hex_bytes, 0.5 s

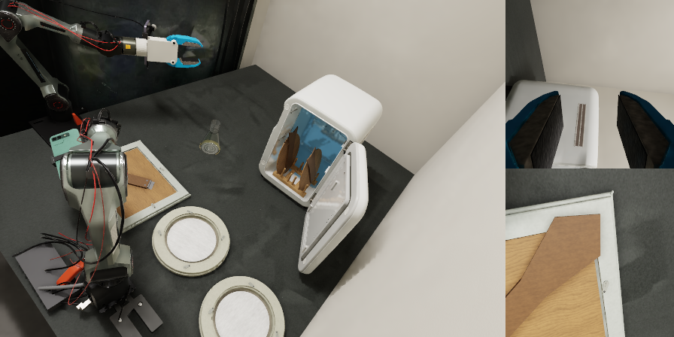R -279 830 590, -16 98 10, -58 -17 80, 23. L -60 541 1083, 95 -2 30, -6 -99 11, 49. Camera 863, 19 69 70, 96 -27 0

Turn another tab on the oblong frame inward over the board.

7AC82280180A81E6DEDAF800800800800800800AF0
